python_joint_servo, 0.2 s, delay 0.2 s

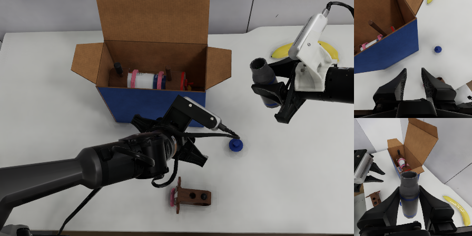R joints -2 76 -51 63 54 -96, 313 -154 280, 41 72 -56, 87 -49 0, 40. L joints -62 95 -59 35 42 -52, 245 18 169, 47 -15 -87, -51 -85 -13, 36. Camera -11 -21 851, 40 5 -92, 1 -100 -5
right.servo_j([-0.035, 1.335, -0.884, 1.104, 0.943, -1.679])
right.gripper.move(0.040)
left.servo_j([-1.086, 1.653, -1.033, 0.611, 0.735, -0.908])
left.gripper.move(0.036)

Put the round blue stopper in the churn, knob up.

right.gripper.move(0.029)
left.servo_j([-1.149, 1.875, -1.179, 0.724, 0.694, -1.242])
